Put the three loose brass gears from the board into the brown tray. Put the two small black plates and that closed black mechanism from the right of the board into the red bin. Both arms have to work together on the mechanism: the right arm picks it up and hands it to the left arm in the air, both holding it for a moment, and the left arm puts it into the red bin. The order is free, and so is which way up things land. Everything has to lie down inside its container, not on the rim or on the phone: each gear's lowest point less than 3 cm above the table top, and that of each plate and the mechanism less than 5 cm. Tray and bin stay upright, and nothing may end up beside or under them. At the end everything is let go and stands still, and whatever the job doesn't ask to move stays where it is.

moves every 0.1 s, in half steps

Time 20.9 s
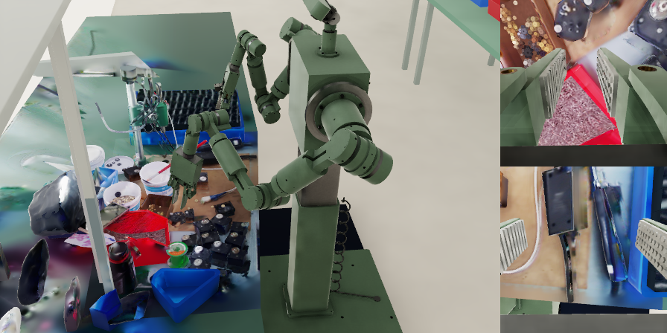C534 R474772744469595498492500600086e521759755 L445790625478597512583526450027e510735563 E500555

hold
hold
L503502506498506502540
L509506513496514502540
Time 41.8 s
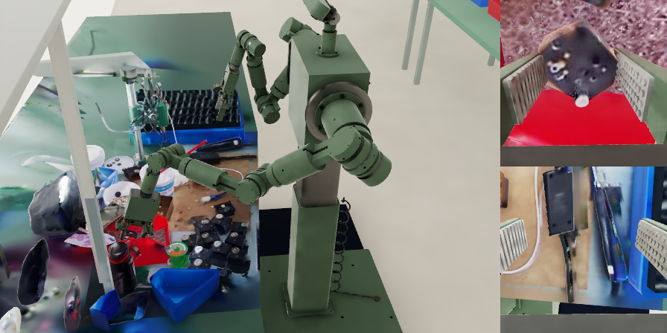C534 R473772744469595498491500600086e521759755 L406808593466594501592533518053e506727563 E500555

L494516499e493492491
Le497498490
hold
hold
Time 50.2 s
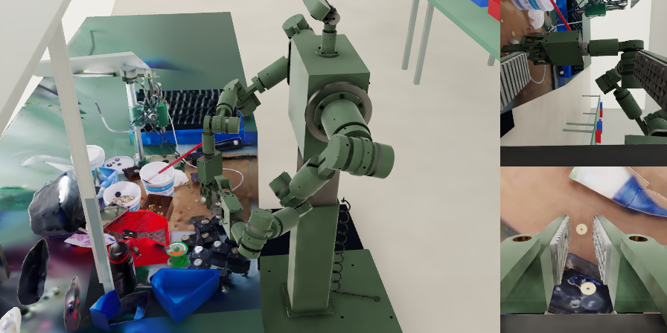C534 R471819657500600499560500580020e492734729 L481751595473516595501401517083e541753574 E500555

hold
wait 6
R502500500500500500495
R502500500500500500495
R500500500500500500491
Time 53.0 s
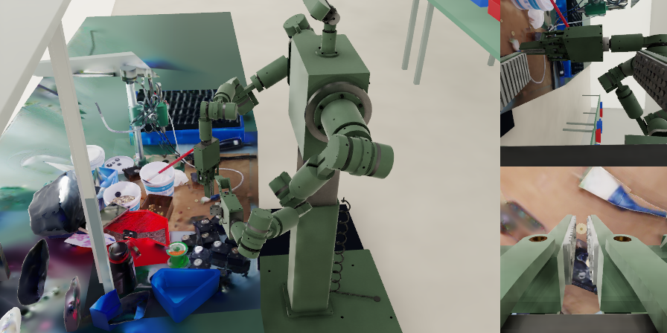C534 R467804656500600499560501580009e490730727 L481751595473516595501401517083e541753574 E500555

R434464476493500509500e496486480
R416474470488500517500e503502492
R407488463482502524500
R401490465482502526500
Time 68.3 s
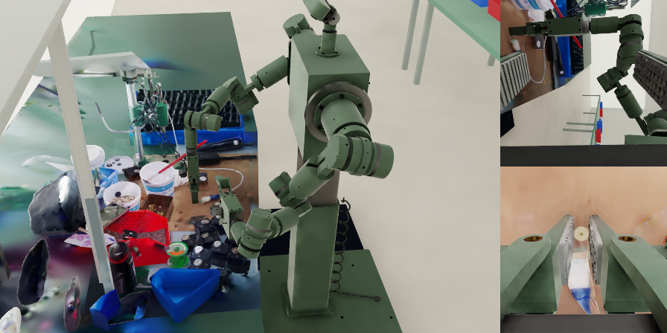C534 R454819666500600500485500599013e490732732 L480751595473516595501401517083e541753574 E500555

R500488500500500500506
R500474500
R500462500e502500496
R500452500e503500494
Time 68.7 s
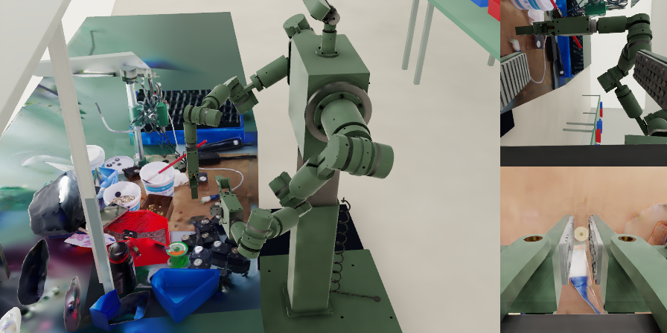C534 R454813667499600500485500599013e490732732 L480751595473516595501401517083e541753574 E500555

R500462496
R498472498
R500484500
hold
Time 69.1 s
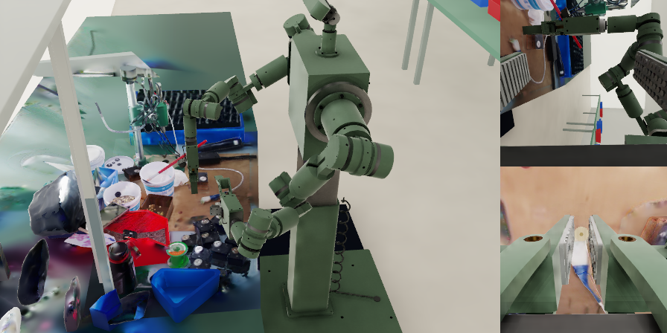C534 R454807667500600500485500599013e489730731 L480751595473516595501401517083e541753574 E500555

hold
hold
R493490493
R483478484
R467468469496508504500
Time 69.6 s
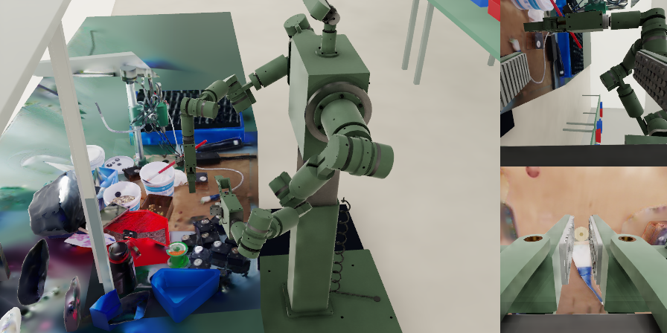C534 R451804664499600499487501599013e489728729 L481751595473516595501401517083e541753574 E500555

R452464457489516507500e501488468
R442476451483528512500e510510483
R441488444476538518500
R439490444474542520500
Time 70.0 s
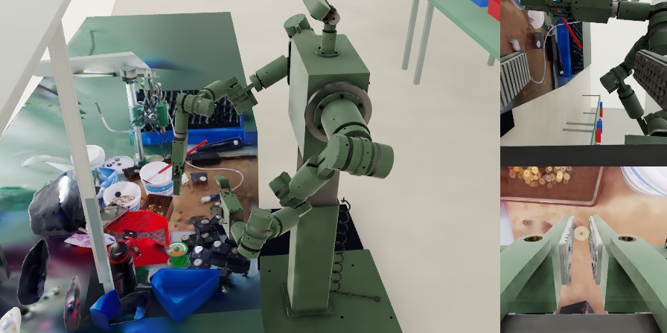C534 R438799652486598486510516598013e490729726 L481751595473516595501401517083e541753574 E500555

R439492446474542518500
R439496446476540516500
R440498448476538516500
R454520460483526512500e526522474
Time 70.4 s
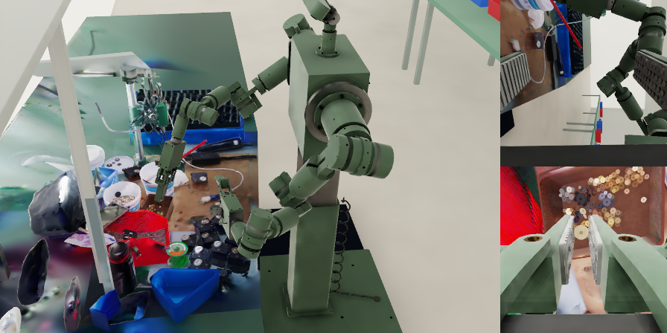C534 R425798642469592476534535588013e493733724 L481751595473516595501401517083e541753574 E500555

R465544471491516507500e525518468
R478550478496508502500
R485550487
R489540491
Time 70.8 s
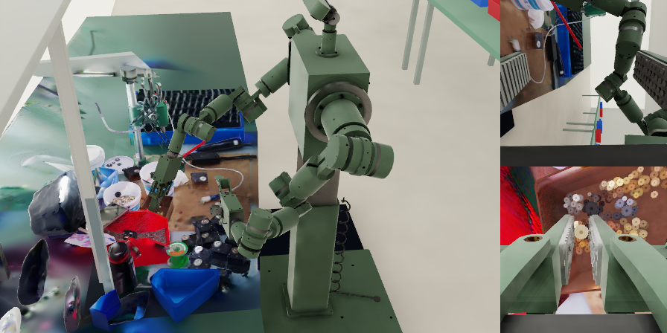C534 R419809636464590474539539583013e497735718 L481751595473516595501401517083e541753574 E500555

R492530495
R496518498500500500514
R500508500500500500511
R506484503500500500508
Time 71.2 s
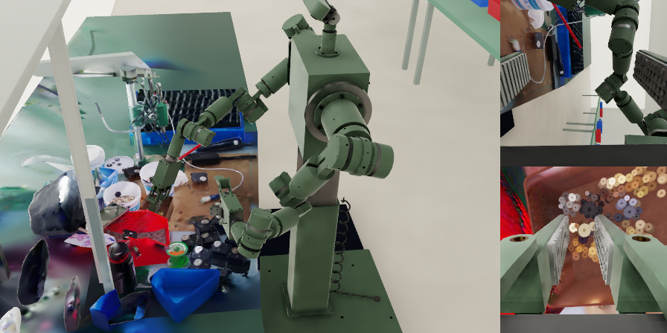C534 R418812636464590474539539583022e497735717 L481751595473516595501401517083e541753574 E500555

R511464507
R515442511
R519426514
R513440509
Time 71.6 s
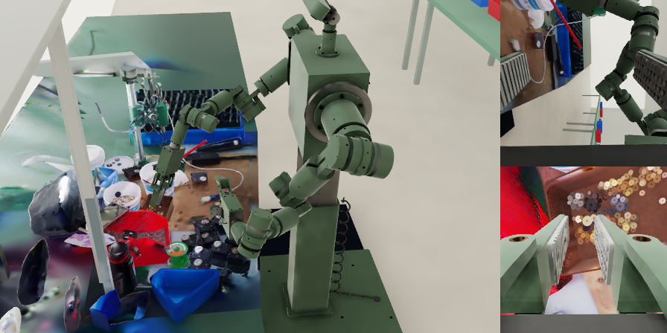C534 R422800638464590474539539583022e495735721 L481751595473516595501401517083e541753574 E500555

R507458507
R504478502e504502496
R500494500e507504493
hold
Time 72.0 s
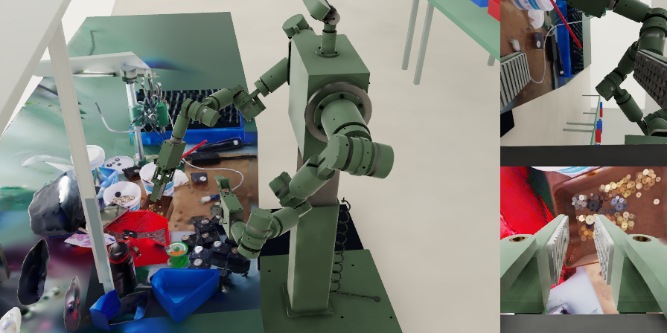C534 R423795639464590474539539583022e495735722 L481751595473516595501401517083e541753574 E500555

hold
hold
R515502511506498503500
R528502525509496507500
R550504543515492511500
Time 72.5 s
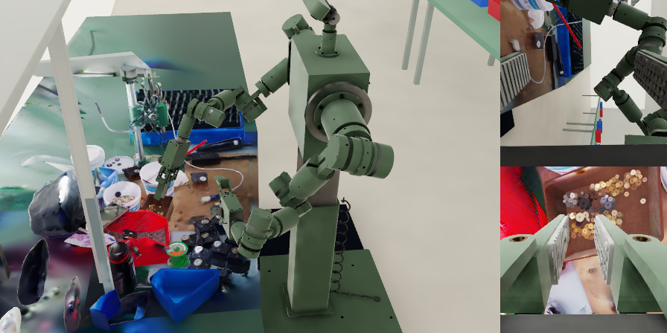C534 R427796643461590478535536587022e497739724 L481751595473516595501401517083e541753574 E500555

R571506561521490514500
R584508572525490516540
R593510579526490519540
R590512585528488519540
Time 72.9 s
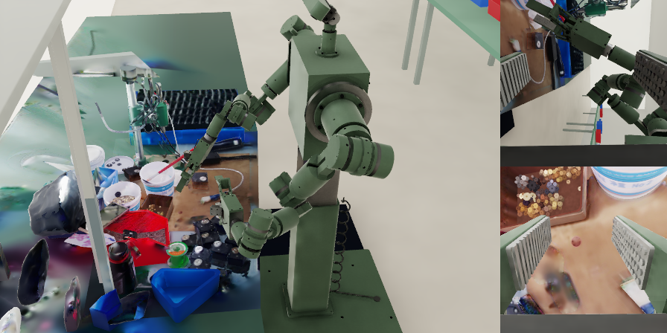C534 R446797660450586493523522595059e505748734 L481751595473516595501401517083e541753574 E500555

R584514590528486519532
R580514592528486519520
R579516596530488521510
R562516590521492514500
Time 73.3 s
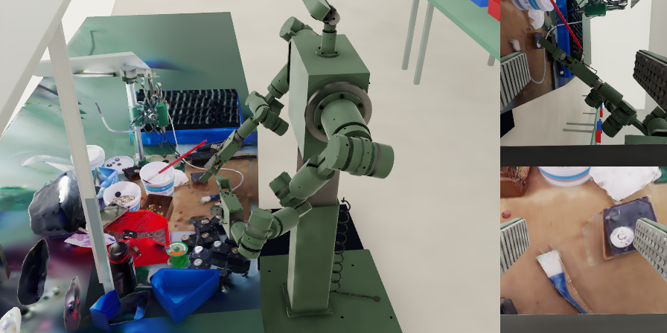C534 R462800681438578505512503599084e513754746 L481751595473516595501401517083e541753574 E500555

R544516585512494505500
R524510565
R512508543
R506504523
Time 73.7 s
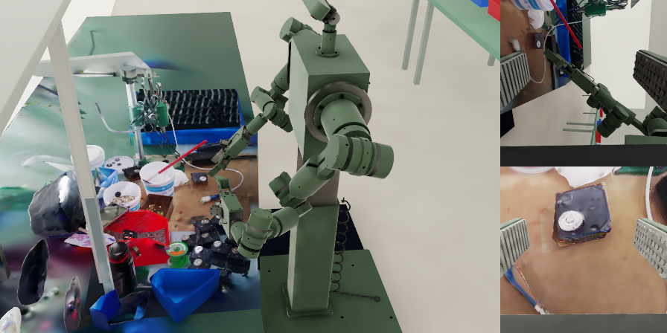C534 R467802693436577507510499599084e517755758 L480751595473516595501401517083e541753574 E500555

R501500506
hold
hold
R490512499
R482524498498498502500
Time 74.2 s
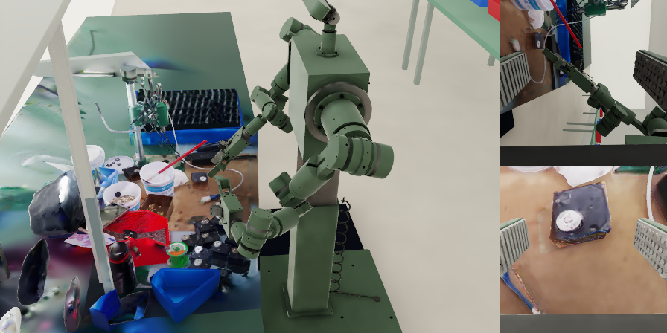C534 R466804693436577506510500600084e517755759 L480751595473516595501401517083e541753574 E500555

R472536501
R461548504500498500500
R463542505
R469534505
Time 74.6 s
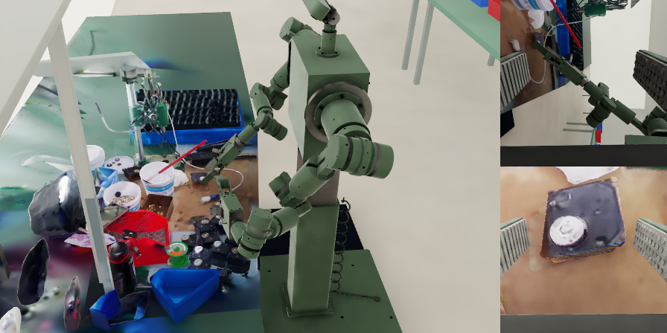C534 R459813693436576505508501600084e517754763 L480751595473516595501401517083e541753574 E500555

R476528504
R480524504
R488512503500500500494
R496502502500500500494
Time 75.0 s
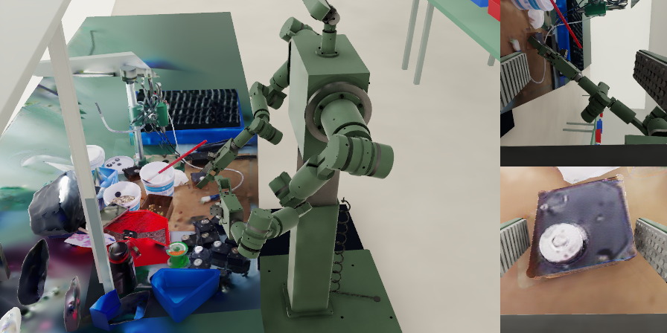C534 R455817694436576505508501600081e516753764 L480751595473516595501401517083e541753574 E500555

R500500500500500500487
R500500500500500500487
R500498500500500500487
R500498500500500500487
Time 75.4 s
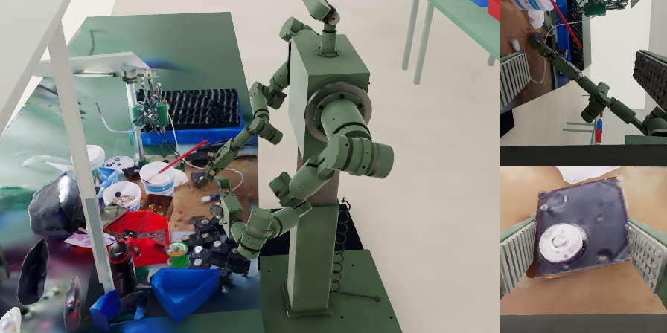C534 R455817694436576505508501600060e516753764 L480751595473516595501401517083e541753574 E500555

R500500500500500500487
R500500500500500500487
R500500500500500500487
R500500500500500500494
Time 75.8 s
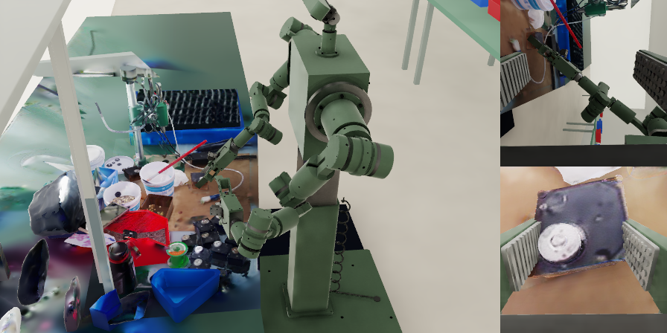C534 R455817694435576505508501600056e516753764 L480751595473516595501401517083e541753574 E500555

R500500500500500500494
R512488499500500500494
R522474498500500500504
R532460497
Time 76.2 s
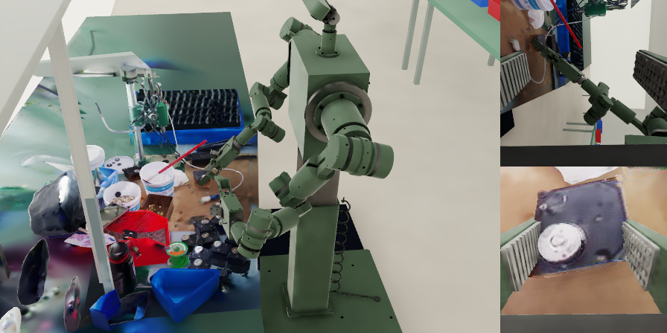C534 R459813694435576505509500600056e516753764 L480751595473516595501401517083e541753574 E500555

R541450496
R533462495
R522474496
R512486497
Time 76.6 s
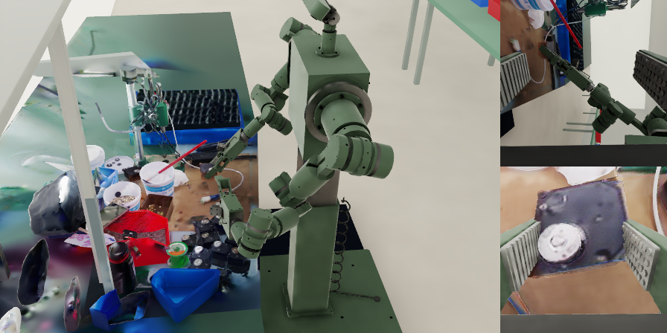C534 R465806693435576505509501600056e517755762 L480751595473516595501401517083e541753574 E500555

R502496498
hold
hold
L496500496500498502500e502502496
L483500488498496504500e505510484
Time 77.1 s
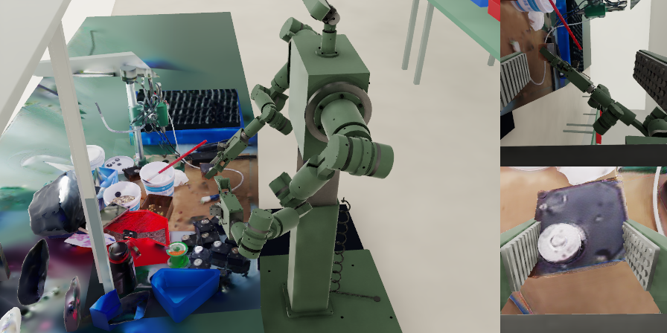C534 R465806693435576505508501600056e517755762 L479751594472516595502402517083e542753573 E500555

L469500483493494505500e511520467
L460500478491492507500e516528453
L456498476491492507500e522532440
L457494482491494507500e527532428
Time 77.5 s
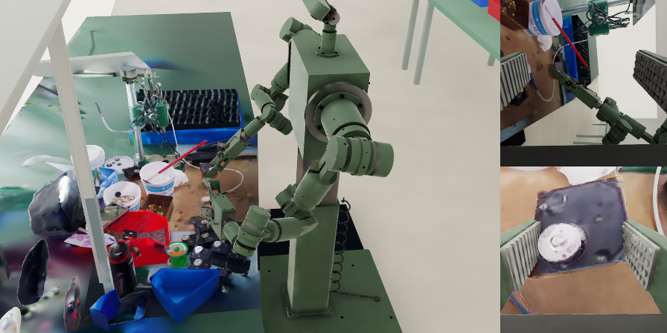C534 R465805693435576505508501600056e517755762 L470749589465520592506403523083e546759562 E500555

L461494490491496509500e532532419
L470496501493498507500e538528413
L480496518496502504500e543524410
L493500531e543516410
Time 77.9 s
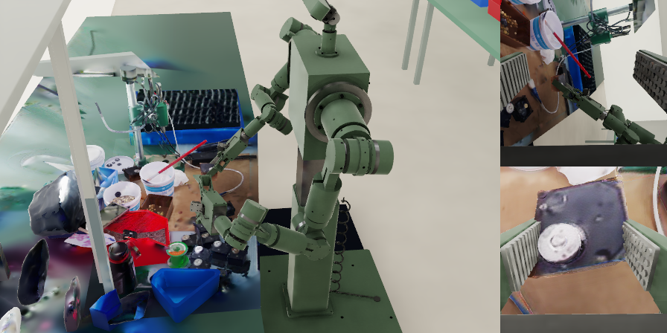C534 R465805693435576505508501600056e517755762 L463747592463521590511404527083e554765543 E500555

L506506541502506498500e547510410
L520512548505508494500e544504416
L530520549505508492500e541498421
L536522549507508491500e538494431
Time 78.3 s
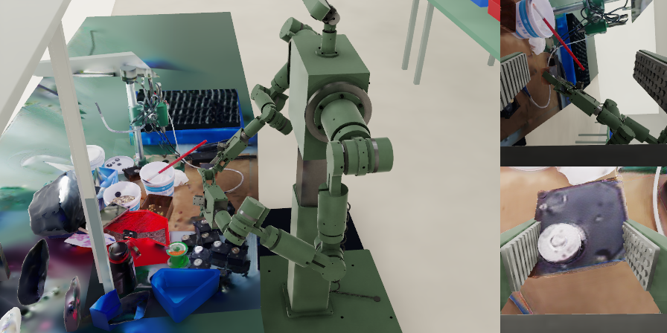C534 R465805693435576505508501600056e517755762 L466749601467518593510403523083e562766527 E500555

L536524542505506486500e532490439
L533520537505504486500e527490450
L528516527505504490500e519492466
L517512514503502494500e512494481
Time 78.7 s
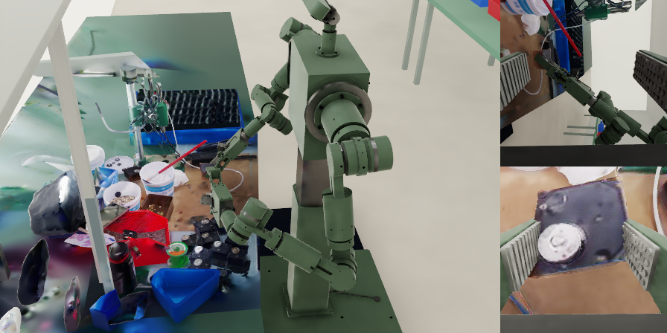C534 R465805693435576505508501600056e517755762 L473753610472516595501402518083e567764516 E500555

L506506505e505498492
hold
hold
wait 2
R497492484
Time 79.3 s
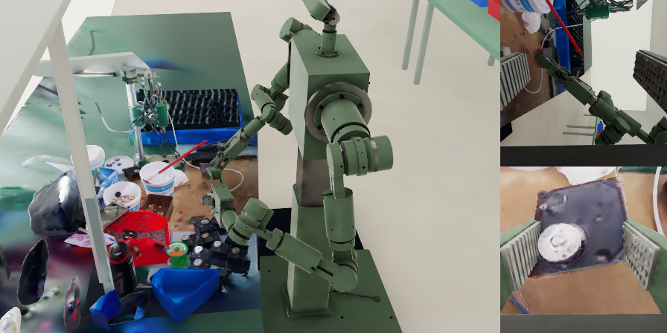C534 R465805693435576505508501600056e517755762 L473754610472517595501402517083e568764515 E500555

R493486467
R493472443493504491500
R493460427485510485500
R498456430474522476500
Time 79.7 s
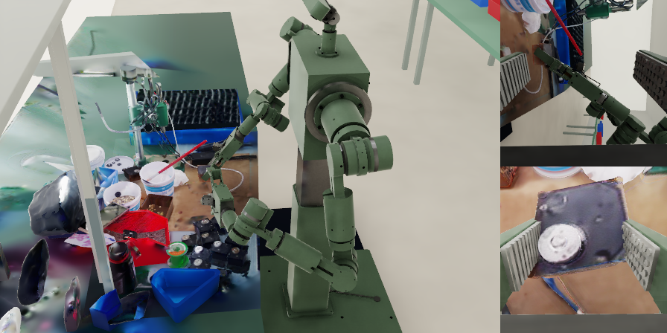C534 R464799681443582503515507599056e513754748 L473754610472517595501402517083e568764515 E500555

R506456438465532467500
R507456442463534464500
R509458445463532462500
R507458444463532464500
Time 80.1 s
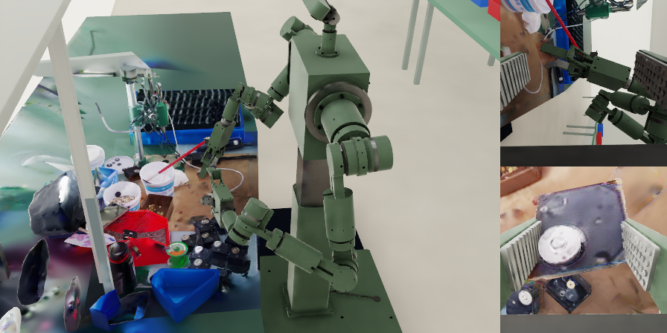C534 R465791670465593492540523588056e512753735 L473754610472517595501402517083e568764515 E500555

R507458444463534464500
R509458445463534462500
R509458447463532462500
R509458447463532464500
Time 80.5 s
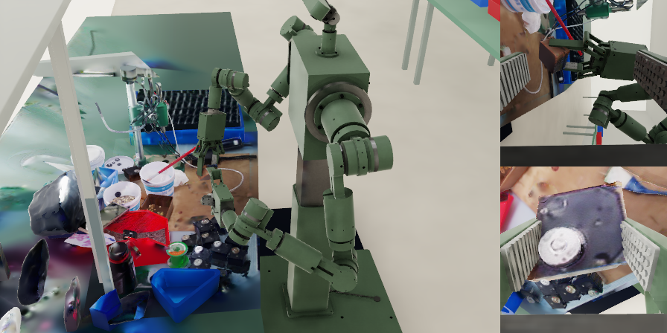C534 R468781656490594468572530563056e511751724 L473754610472517595501402517083e568764515 E500555

R507458446463534464500
R507458446463534462500
R509458447463532462500
R509458447463532462500
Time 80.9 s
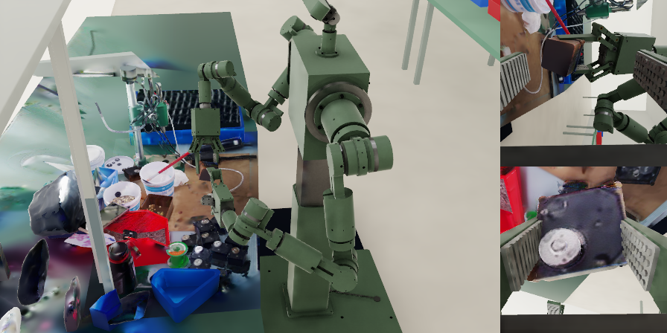C534 R469772644504582443592520534056e514752718 L473754610472517595501402517083e568764515 E500555

R509458449463532462500
R509458449465532463500e531514489
R507460448465532463500e539518492
R506466456469528469500
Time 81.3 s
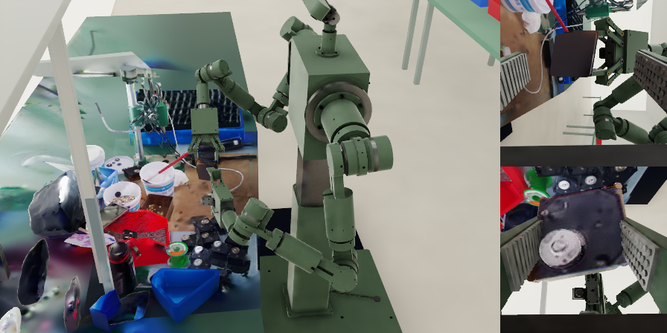C534 R471762633507561421600498507056e521755715 L473754610472517595501402517083e568764515 E500555

R507470463474524474500
R507478472482518480500
R504486480487512485500e521512510
R503492490493506491500e506508517
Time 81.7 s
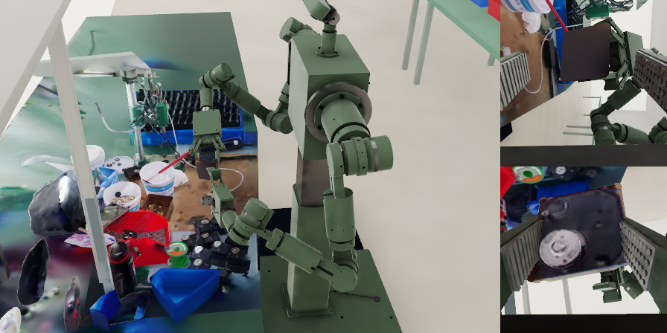C534 R471758627504549413599484496056e528757713 L473754610472517595501402517083e568764515 E500555

hold
hold
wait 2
L501500516
L501500534
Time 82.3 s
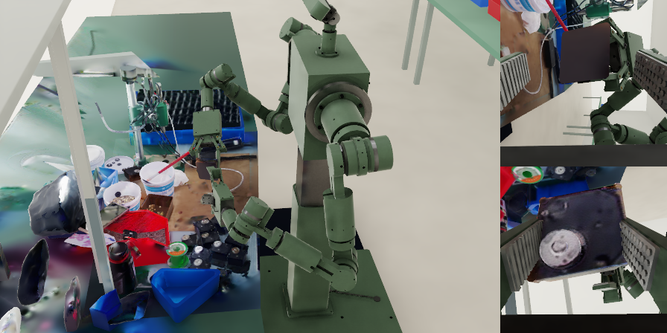C534 R472758627504549413599484496056e528757714 L473754612472517595501402518083e568764517 E500555

L501500556
L498502570
L492504562
L489506551
